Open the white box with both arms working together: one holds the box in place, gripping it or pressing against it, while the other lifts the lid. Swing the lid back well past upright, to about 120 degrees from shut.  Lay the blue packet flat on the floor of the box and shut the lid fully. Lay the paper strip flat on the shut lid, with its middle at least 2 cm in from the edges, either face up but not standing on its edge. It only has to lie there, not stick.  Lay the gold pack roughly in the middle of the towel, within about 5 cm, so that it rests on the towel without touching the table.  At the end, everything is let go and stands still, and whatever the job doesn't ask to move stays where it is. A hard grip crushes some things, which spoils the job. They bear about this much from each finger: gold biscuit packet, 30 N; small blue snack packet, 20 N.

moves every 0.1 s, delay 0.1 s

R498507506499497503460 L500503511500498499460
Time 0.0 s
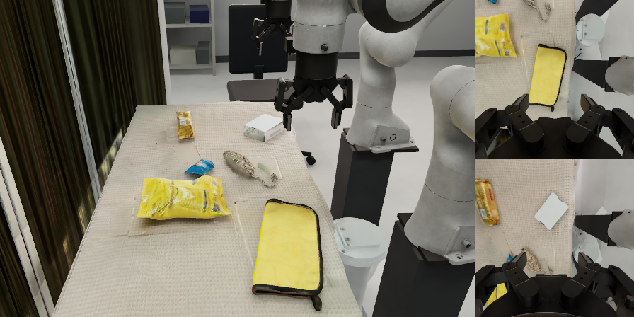C529 R531583558499600499600502506085e650500567 L541586435502600503600498509085e657499441

R497514511497494505460 L500507521500496498460
R496523518496490508460 L501512535500494497460
R498531523495487509460 L501516546500492496460
R500534525495486510460 L501519550500491496460
R501535525495486511460 L501521551500491496460
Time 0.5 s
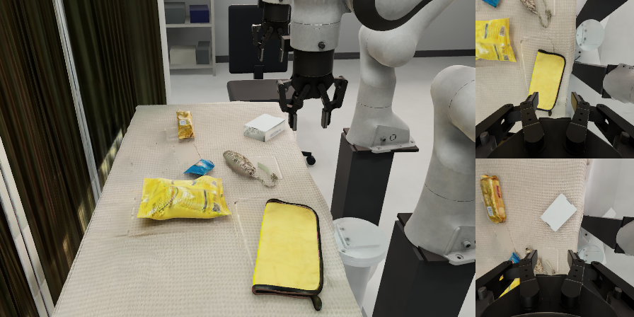C529 R527588562492600494599509513046e650500569 L541587443504600502599496514050e656499442

R501534525495485512460 L500522550500490496460
R501534524495485513469 L499523550500490496464
R503525516497488509479 L498518536501492497473
R502525515497488509489 L497517537501492497482
R500526515497487510500 L496516540501491497491
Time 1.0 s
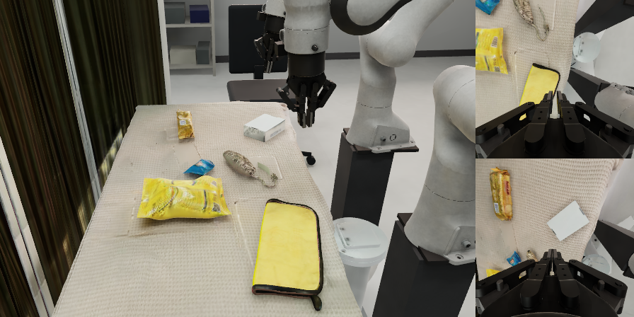C529 R526599571481597485594522526001e650501573 L542593460508600502597491523005e651497443

R498529518496486512500 L496517547501490497500
R500525513497489508500 L496514538500493497500
R499528512496488508499 L496516540500492497500
R497529512496487508499 L495516542501491497499
R495533515495485510499 L495518548501490496499
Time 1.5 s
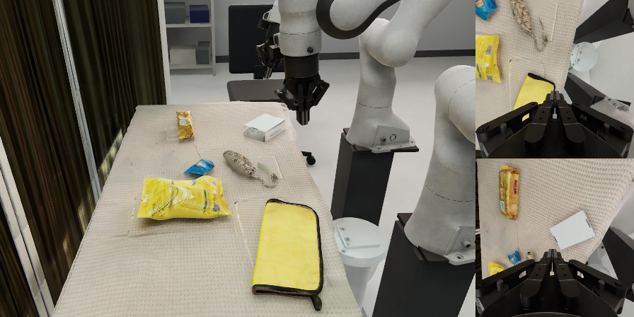C529 R525606579472593478586535536001e649501578 L542597472511599502594489531001e645495444

R497527511496489507499 L496515539501493497499
R496528511496489507499 L496516541501493496499
R495528512496488508499 L496517544501492496499
R493531515495486510499 L496518549501490496499
R494525512496489507499 L497515540501492497499
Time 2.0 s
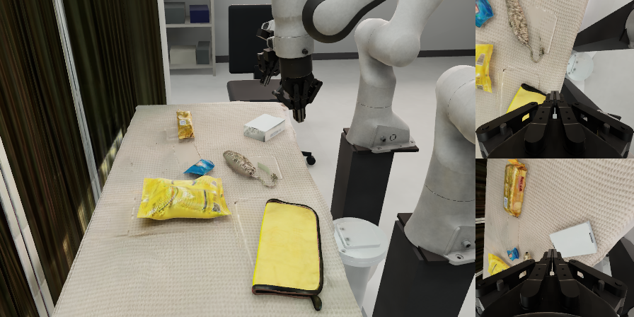C529 R524615585465588468576546546001e644501588 L542601485514599503591486539001e637493446

R493525515496489508499 L497516542501492496499
R491525517497488509499 L497517544501491496499
R490529520496486510499 L497519550501490496499
R492523515497490507499 L497516541502492497499
R492522516497490507499 L498517544502492496499
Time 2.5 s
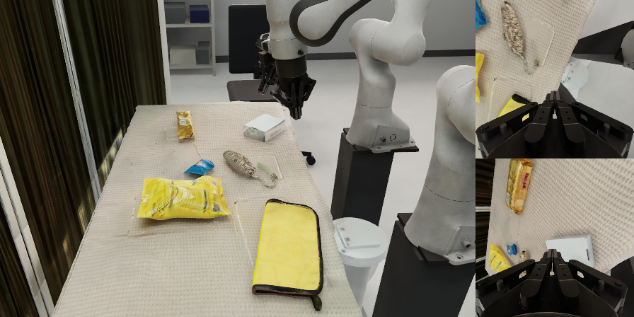C529 R522625591461582458563557552001e637504601 L541606499517599503587484547001e628492448

R491522516496489509499 L497517545502491496499
R490525518495487511499 L497518550501490495499
R491519512495490509499 L498516541501492496499
R491514508495491508499 L498517544501492496499
R492511504495491507499 L497518545501492496499
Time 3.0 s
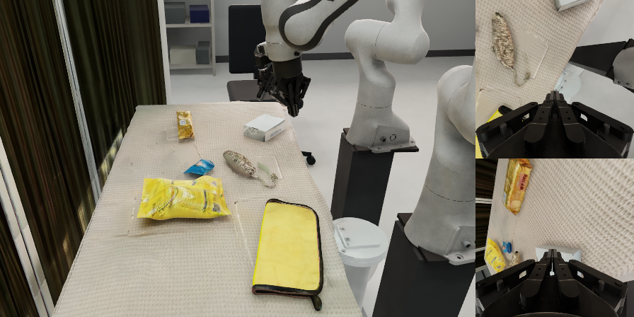C529 R521633599459577451552563557001e632510613 L542610513520598506582480554001e617492451

R493512505495490507499 L497520549500491496499
R494509503496492505499 L497517539500493497499
R495505500496494504499 L496518541500493497499
R495502497497496503499 L496519543500492497499
R497501496498496502499 L495520548499491496499
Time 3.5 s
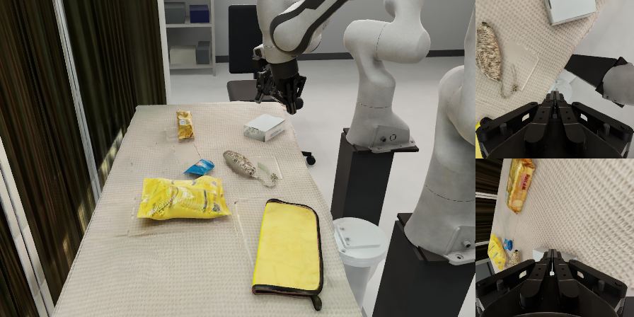C529 R519637601458573446545568558001e632515619 L542614526523597508576477561001e606494453

R498501496499496501499 L496518539499493497499
R498501496499497501499 L496519542499493497499
R498501496499497501499 L496520544500493497499
R498501497499497501499 L496521549500492496499
R498501497499497501499 L497518540500493497499
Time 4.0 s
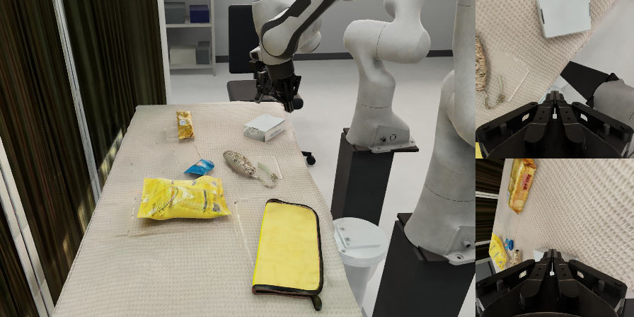C529 R519636601458573446545569557001e632516620 L542618540526596510570475567001e595498457

R498501497499497501499 L496519542500493497499
R498501496499497501499 L495520543499492497499
R498501496499497501499 L495521548499491497499
R499501497499497501499 L495518539499493498499
R499501497 L495520540500493497499
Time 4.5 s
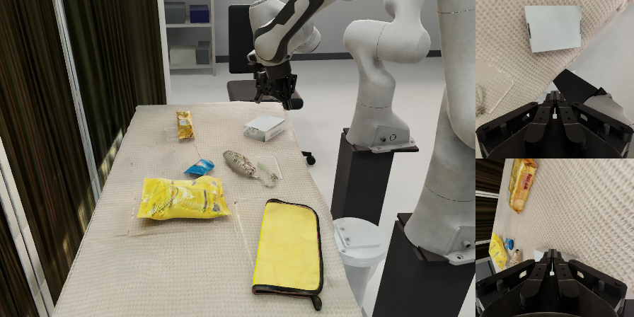C529 R519636601458573445544569558001e632516620 L542622554528595512563472573001e585503462

R499501498 L494519537500493498499
R499501498 L493519536499493498499
R499501498 L494518533499494498499
R499501498 L495516529499495499499
R499501498 L495514524499495499499
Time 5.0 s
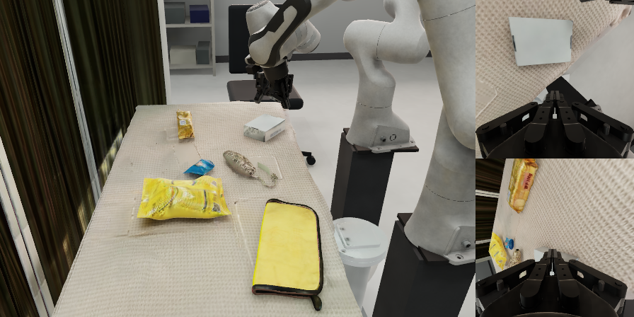C529 R519636601458573445544569558001e632516620 L542626565531594514557470577001e578509468

R499501498 L495513520499496499499
L495511517499496500499
L495511515499497500499
L496510514
L496510514499497500499
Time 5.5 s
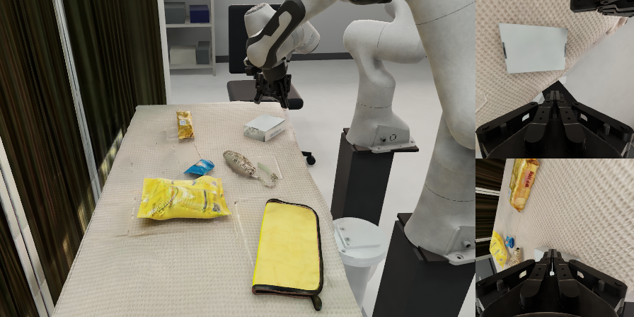C529 R519637600459572444542570558001e632517621 L541628571532594515553469579001e576513471

L496510513
L496510510
L496509507
L496508505
L497507504
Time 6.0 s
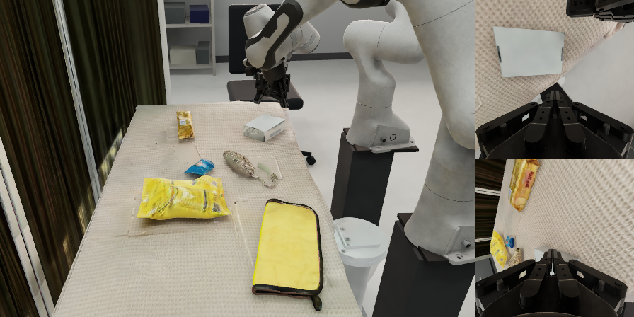C529 R518637600459572444542570558001e632517621 L541629574532593516552469579001e575515473

L498506503
L498505503
L498504502
L498504502
L498504502
L499504501
L499504501
L499504501
L499504501
L499504501
L499504502
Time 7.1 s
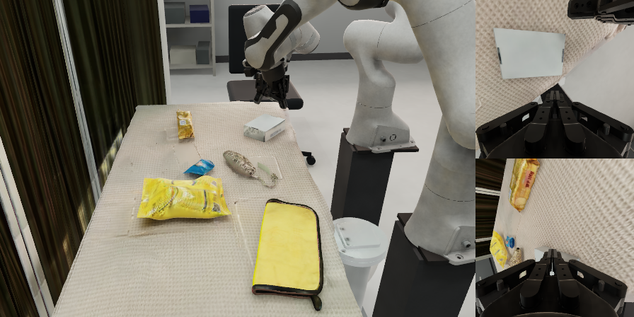C529 R518637600459572444542570558001e632517621 L541630574532594516552469580001e574516473

L499503502
L499502502
L499501501
hold
hold
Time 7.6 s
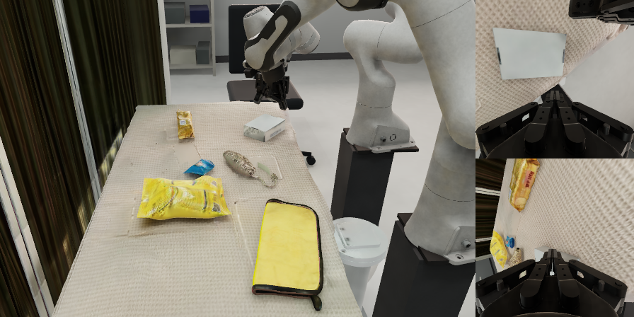C529 R519637600459572444542570558001e632518621 L541631575532594515551470580001e574516474

R500508498 L506509503
R499516495 L513518504
R498526490 L519530506499500501499
R495534487 L524540506
R494532484 L520541504
R495529483 L513539502
R498520485 L504535500
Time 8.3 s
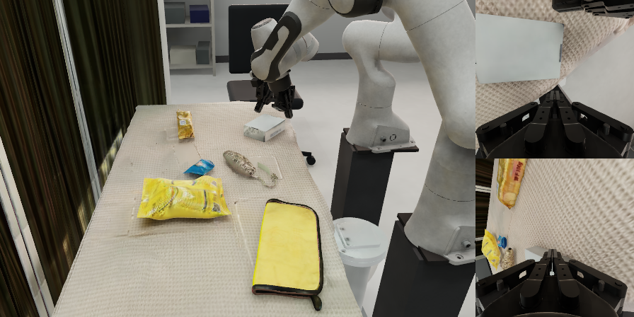C529 R519645598461573444543568559001e627520625 L547642578531594514552471580001e573520478

R501514487 L498532499
R501508490 L493522501
R500505493 L491514505
R500503493 L489505509
R501503493 L487499511
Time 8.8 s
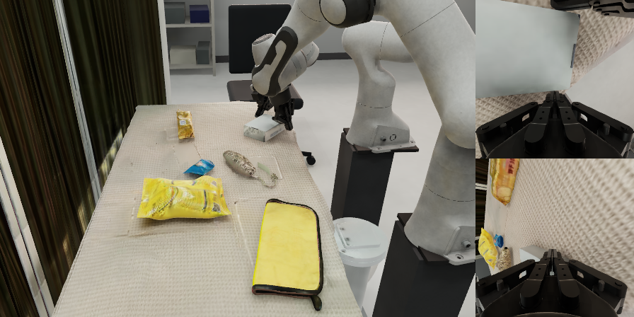C529 R520649595461573444543569559001e625522627 L547652578531594513551471581001e570525482

R502503492 L487497511
R503502492 L488497510
R503502492 L490496506
R504502490 L491494504
R505502489 L491487503
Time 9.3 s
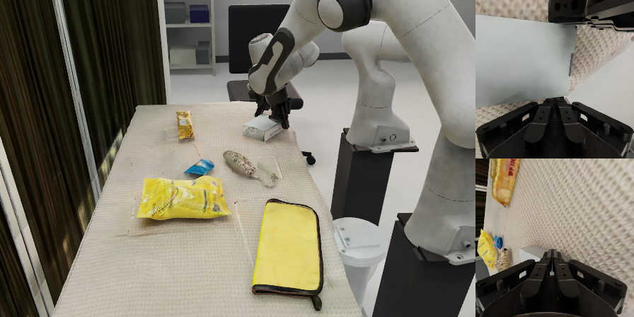C529 R520649596460573445543568559001e625523627 L544652580531594514551471581001e569527483

R505502488 L492480501
R505502488 L492472500
R505502488 L493466499
R504502488 L492461499
R504502488 L491458499501499501499
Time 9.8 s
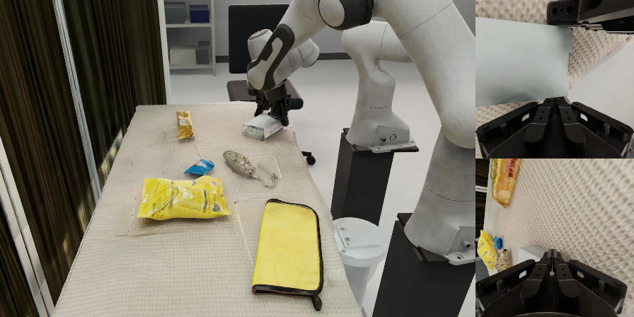C529 R519649596459573445543568559001e625523627 L544648580531594513552472580001e570526482

R504502488 L490458500503499503499
R504502488 L488458501505499504499
R505503487 L487459503507499506499
R505503485497499500499 L485461504508498507499
R505503484497499500499 L483463505509498508499
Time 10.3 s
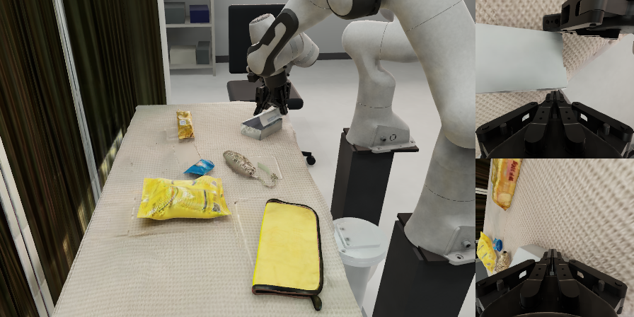C529 R519649598458573446543568559001e625523627 L542638581527595514554473580001e573521480

R505503484497499500499 L481467506510498509499
R504503485497499500499 L480471507509498507499
R503503486497499500499 L480476507508499506499
R501503487497499500499 L485479503505499504499
R498503490497499500499 L490481499503500502499
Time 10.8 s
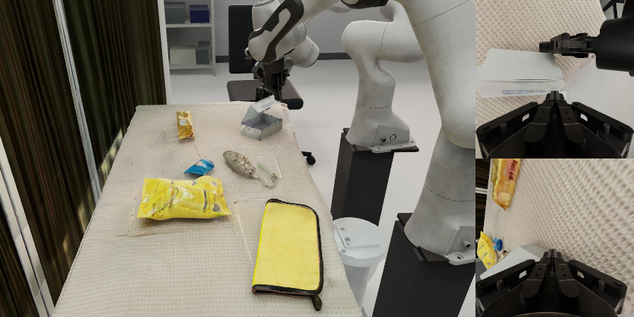C529 R519649597459573446543568559001e625523627 L536627585518596522555472578001e577516478

R502500502498499501499 L496480497
R507498511500499501499 L499478496
R513496522501500502499 L504481491
R519494530502500502499 L510485486
R524491532502500502499 L518493479
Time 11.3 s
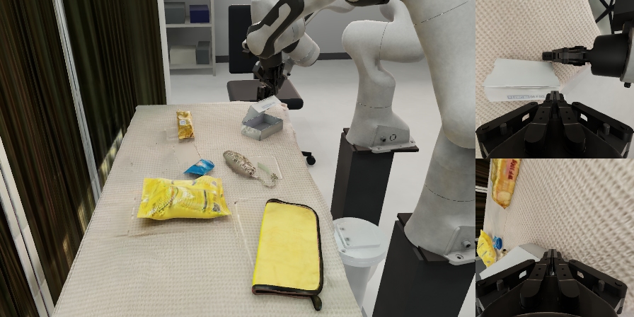C529 R521649600459573446542568560001e627523627 L533622587515596524555472578001e578515477

R526488531502500503499 L526501472
R529487514498500504499 L530507467
R532487497494499504499 L531510465
R533488481490499505499 L522514466
R530488472489499506499 L514517467
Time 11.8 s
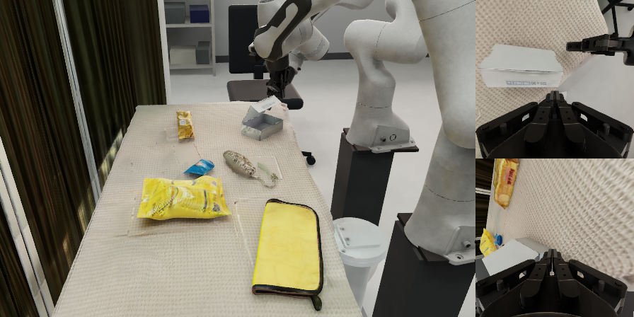C529 R531646609457571444541570558001e639522622 L540625581516596522555472579001e580512475

R520489474491500506499 L508512473
R514489476491500507499 L503512477
R510489479492500507499 L501511480
R509489481493500506499 L500511483
R506491484494501505499 L501509486
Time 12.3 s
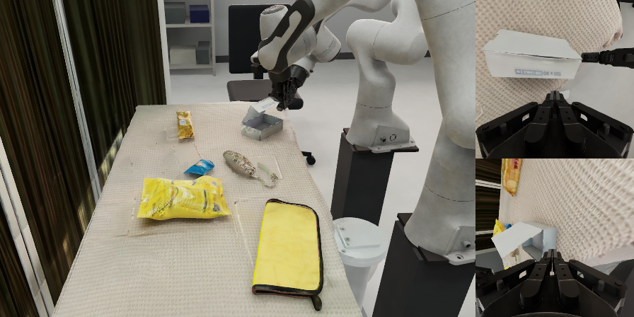C529 R540644602455563437538577551001e649523618 L540631575516596522556473579001e580511473

R502492488496501504499 L501509488
R499493491498500504499 L500508490
R497494493499500503499 L500509490
R496495493499500503499 L499509490
R496495494 L499510490
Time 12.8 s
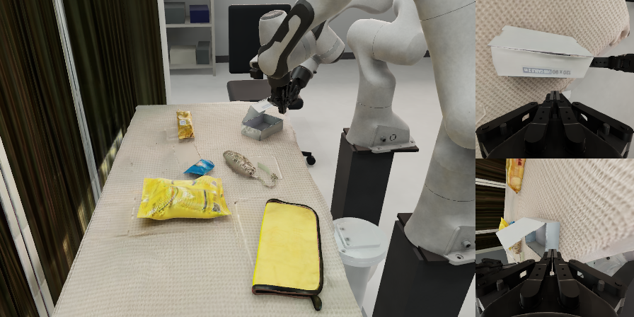C529 R542643600454560435536580548001e652524616 L540634572516596522556473579001e579511473

R496495494 L500509491
R496495494 L501507492
R496495494 L502504493
R496495494 L502502494
R497495495 L502501495
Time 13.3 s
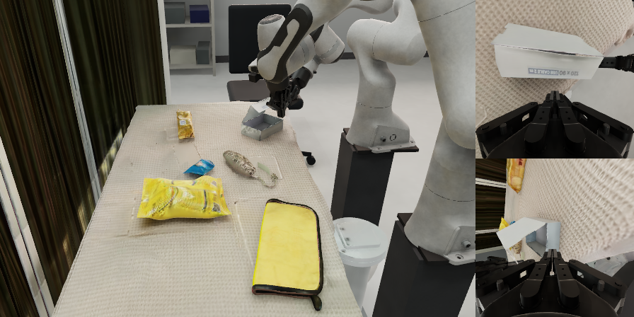C529 R542643600454560435536580548001e653524616 L539637571516596522556473579001e578512473

R498496497 L502500495
R499498499 L502500495
L502500495
L502500495
L502500495
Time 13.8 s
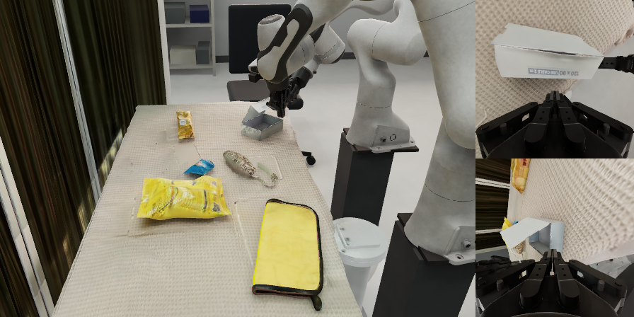C529 R541642599453558434535581547001e654525616 L539637571516596522556473578001e578512473

L502500494
L503500495
L503498497
L503497498
L503496499
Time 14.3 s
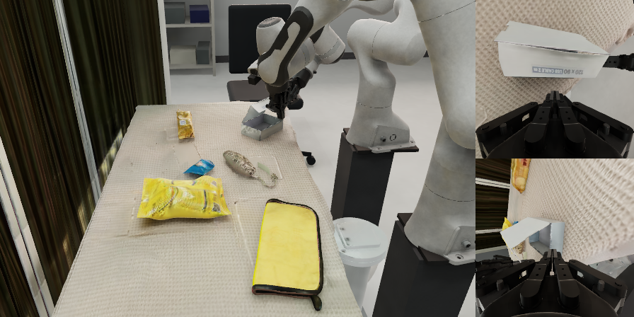C529 R541642599452558434534581547001e654525616 L539638570517596523556471578001e578512472

L503496499
L503496499
L503496499
L503496499
L503496499
L502497499
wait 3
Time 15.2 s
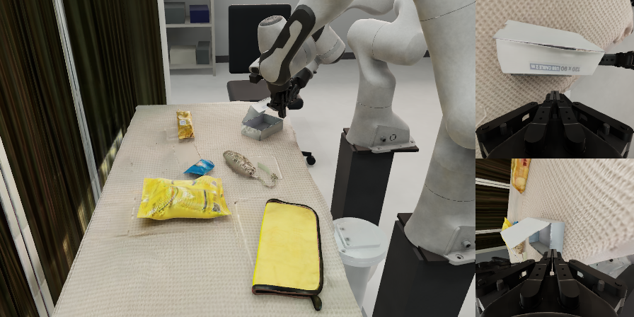C529 R541642599452558434535581547001e654525616 L540637570517596524556471578001e579511472

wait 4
R494501493500502500499
R488502487500504500499
R481503480500506500499
R476503475499507499499
R477504477498506499499 L496502503500501499499
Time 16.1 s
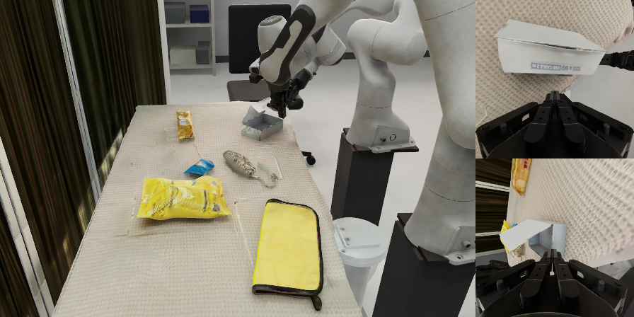C529 R539643596449559438535580548001e654526617 L539637569517596523556471578001e579511472

R480506480497505498499 L493502505500502499499
R487508488496504498499 L490503507500504499499
R491511494496504498499 L487504509500505499499
R494512497496504498499 L486505510500505499499
R495512498496503498499 L485507510499506499499
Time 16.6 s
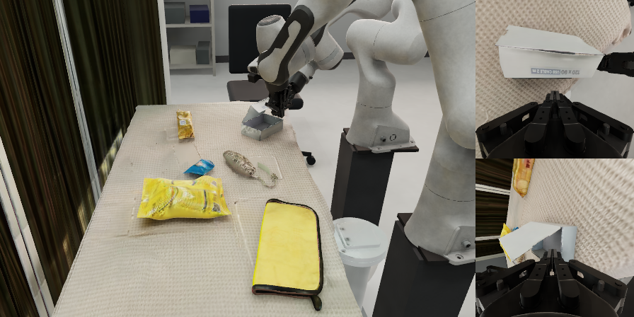C529 R534644590447560440536580548001e652529621 L538636570517596524558470576001e578512472

R496510498496502498499 L485507509498506499499
R496507499497502498499 L484507508498506499499
R496506500497501498499 L484502508497505499499
R496506500497501498499 L484498508497504499499
R496505500497501498499 L485493508497503500499
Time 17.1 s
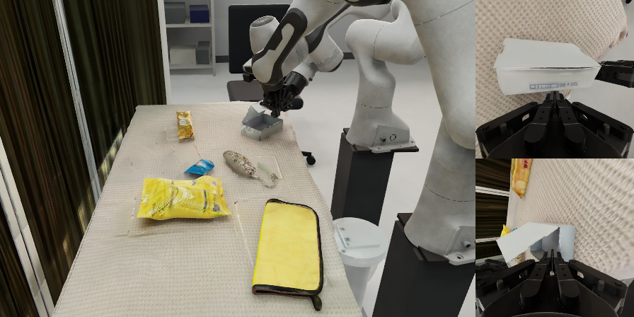C529 R534645590446559440537580547001e651530622 L535637573519595525561469573001e575514473

R497505500497501498499 L485491508497503500499
R497505500497501498499 L485490508497502500499
R497505500497501498499 L485490508497502500499
R497505500497501498499 L483489510497502500499
R497505500497501498499 L481487512496502500499
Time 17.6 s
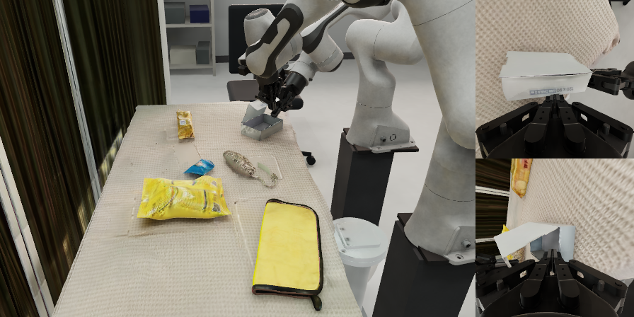C529 R534645590446559440537581547001e651530622 L531632576519595525561468573001e575515474

R497505500497501498499 L478487515496502500499
R497504500 L476488517496502501499
R498504500 L474493519496501501499
R499503500 L473497520496501501499
R500503501 L479502516496500500499
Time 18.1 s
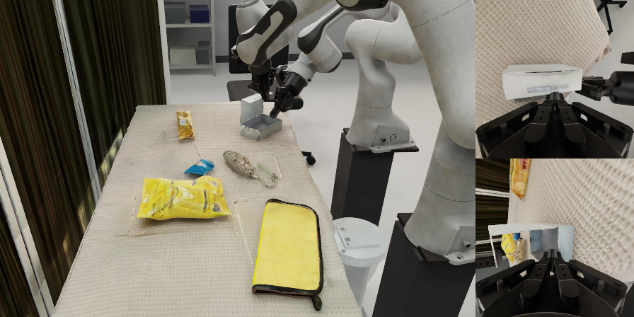C529 R533646590446558439538581544001e650531623 L525625581519595525562468571001e573517475

R501503501 L479504515496500500499
R501503501 L480506514496499500499
R501503501 L480505513495499501499
R501503501 L483505510495499501499
R501503501 L485505509495500501499
